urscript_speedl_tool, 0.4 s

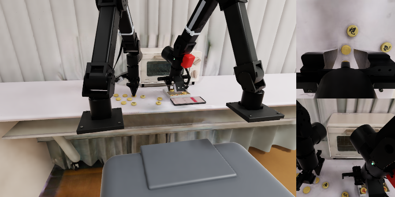R 123 319 856, -9 93 36, 97 -1 25, 24. L -71 331 831, 1 100 1, -1 1 -100, 39. Camera 352, 0 40 92, 100 0 0

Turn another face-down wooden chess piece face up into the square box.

speedl(in_tool([-0.014, 0.001, 0.028, -0.01, -0.01, 0.00]), a=5) # right
rq_move(140) # right
speedl(in_tool([0.002, 0.000, 0.012, -0.01, -0.01, 0.00]), a=5) # left
rq_move(191) # left
